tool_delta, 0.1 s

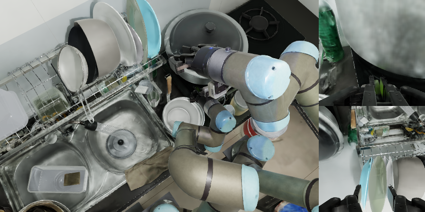R 54 600 390, -50 63 59, -83 -15 -54, 48. L 185 1111 515, -25 60 76, 95 0 31, 13. Camera 1264, 0 93 36, 100 0 0

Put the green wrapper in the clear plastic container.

R500500500500500500499 L515438460511500495487
